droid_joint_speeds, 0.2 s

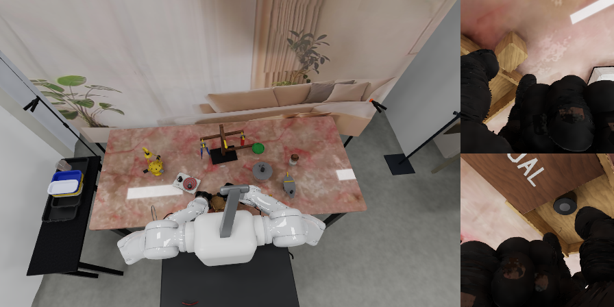R joints -83 -54 40 -109 -78 -14 26, 312 -8 52, -21 26 -94, -78 -62 0, 33, tips 8 -123 200, 6 -169 199, 8 -122 129, 21 -120 123, 32 -118 111. L joints 85 -47 -32 -123 76 40 -51, 278 101 54, -18 -27 -95, 95 19 -24, 35, tips -11 118 190, -10 168 192, -1 122 125, 9 123 120, 18 125 100. Camera -197 -17 1426, 50 -3 -86, -9 -100 -2

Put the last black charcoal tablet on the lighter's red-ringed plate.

[0.00, 0.00, 0.00, 0.00, 0.00, 0.00, 0.00, 0.66, 0.000, 0.000, 0.000, 0.000, 0.000, 0.000, 0.000, 0.000, 0.000, 0.000, 0.000, 0.000, 0.000, 0.000, 0.000, 0.08, -0.05, -0.07, 0.01, 0.07, -0.06, -0.01, 0.60, 0.000, 0.000, 0.000, 0.000, 0.000, 0.000, 0.000, 0.000, 0.000, 0.000, 0.000, 0.000, 0.000, 0.000, 0.000]
